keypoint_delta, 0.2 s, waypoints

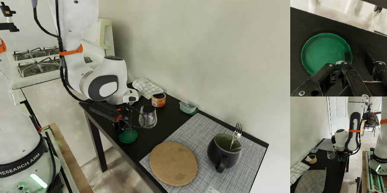R -120 497 492, -2 100 -1, -85 -1 53, 32. Camera 518, 0 53 85, 100 -1 0

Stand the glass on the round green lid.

R517420503515499498498501507
